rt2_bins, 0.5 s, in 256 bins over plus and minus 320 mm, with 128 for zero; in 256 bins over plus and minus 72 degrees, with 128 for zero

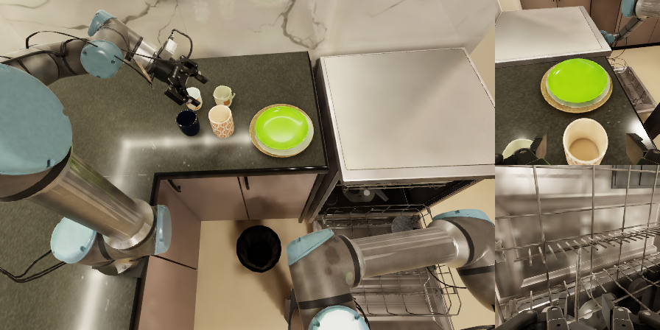R 524 -750 363, 20 51 -84, -27 85 45, 42. L 502 205 1045, 11 -69 -72, -99 -16 0, 87. Camera 33 -155 1662, 40 21 -89, 33 -94 -7

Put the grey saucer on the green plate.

0 129 130 123 128 128 126 132 128 128 128 128 128 128 0
